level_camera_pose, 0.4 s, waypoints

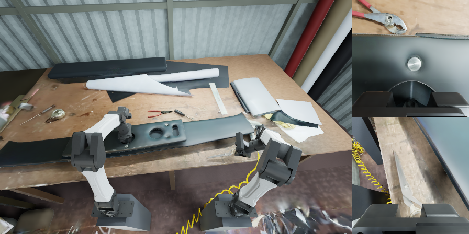R 364 830 387, -60 79 16, 18 -6 98, 6. L -303 812 458, -5 99 15, 99 2 17, 16. Camera 872, 0 77 63, 100 0 0
R591708347440579516518494598006 L424703364495599515599502517016

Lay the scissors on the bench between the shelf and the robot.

R589713346433574512519502598000 L425703367496598520599501517000
